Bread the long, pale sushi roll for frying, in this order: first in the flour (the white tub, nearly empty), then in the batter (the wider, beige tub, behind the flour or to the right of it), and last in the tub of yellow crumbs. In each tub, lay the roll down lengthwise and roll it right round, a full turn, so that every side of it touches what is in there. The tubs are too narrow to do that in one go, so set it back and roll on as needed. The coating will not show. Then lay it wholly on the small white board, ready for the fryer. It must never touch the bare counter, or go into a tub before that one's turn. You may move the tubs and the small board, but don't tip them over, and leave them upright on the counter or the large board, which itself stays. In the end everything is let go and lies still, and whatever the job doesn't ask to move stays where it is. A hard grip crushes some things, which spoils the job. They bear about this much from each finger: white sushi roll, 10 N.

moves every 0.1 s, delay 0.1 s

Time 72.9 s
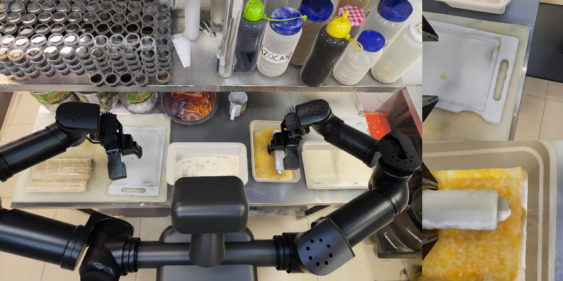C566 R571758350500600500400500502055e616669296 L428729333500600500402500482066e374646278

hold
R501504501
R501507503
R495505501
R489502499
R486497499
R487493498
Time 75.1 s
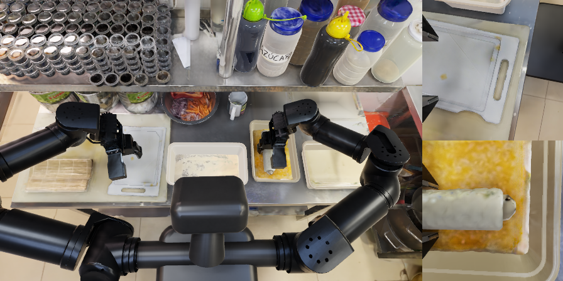C566 R560758351500600500400500502050e612671300 L428729333500600500402500482066e374646278

R500499499499500500494
R503492499500500500494
R506485500500500500494
R520487500500500500494
R532492502501501500495
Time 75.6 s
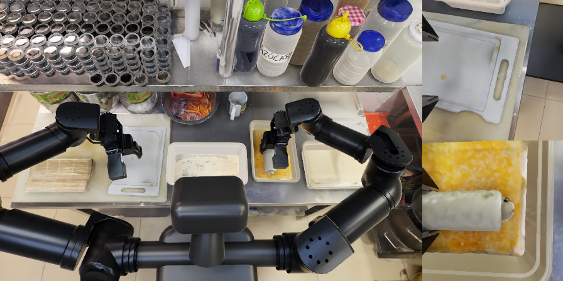C566 R562756350500600499400500501042e613670299 L428729333500600500402500482066e374646278

R528501503
R516509502
R506512499500500500516
R502512498499500500516e500510499
R501508499499500500511e500508500
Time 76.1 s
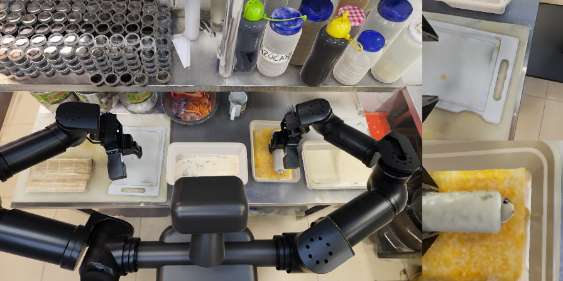C566 R571758351500600500400500502049e616670296 L428729333500600500402500482066e374646278

R499504498
hold
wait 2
R494501499
R489501499
R486497499
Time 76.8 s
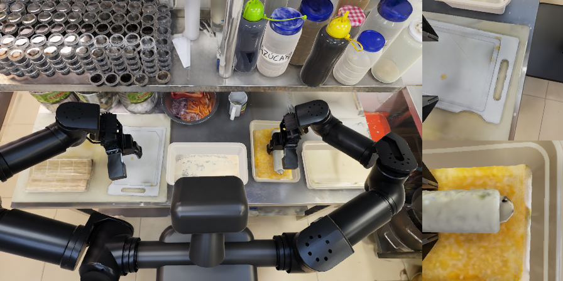C566 R570759351500600500400500502055e615672296 L428729333500600500402500482066e374646278

R487493499
R487489500
R487488501
R486488502
R486489502
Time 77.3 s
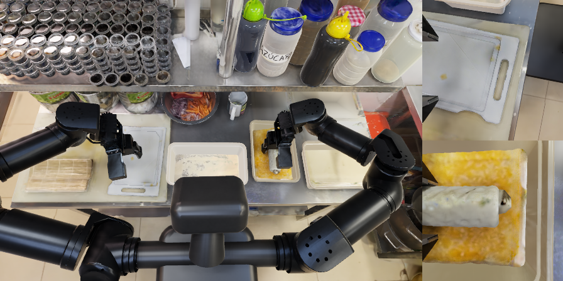C566 R564756350500600499400500502055e614671298 L428729333500600500402500482066e374646278

R486490502
R487492501
R489494501
R490495501
R499504501
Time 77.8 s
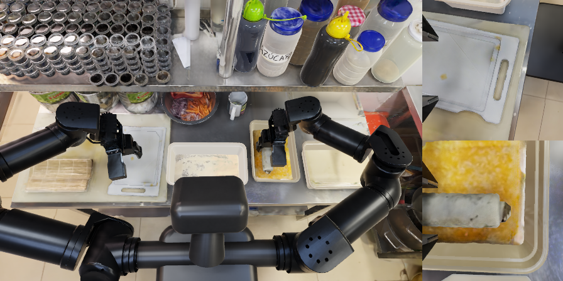C566 R558753351500600499400500502055e613671300 L428729333500600500402500482066e374646278

R507513501
R509517499500501500495e502511497
R507516498499501500495e501511497
R503510498499500500494
R501505499500500500494
